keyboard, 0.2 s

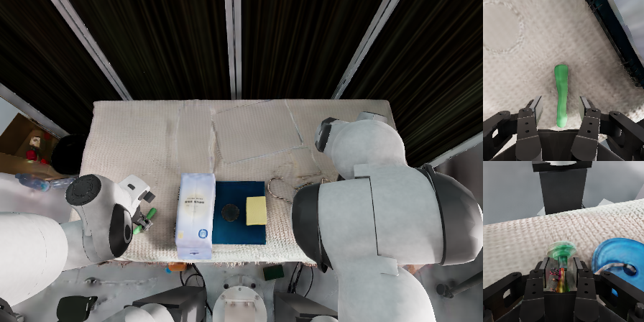R 323 852 167, -17 67 -72, -97 -1 23, 30. L -313 829 145, 0 100 0, 81 1 -58, 46. Camera 879, 1 93 38, 100 -1 0

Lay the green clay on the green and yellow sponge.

L> f10
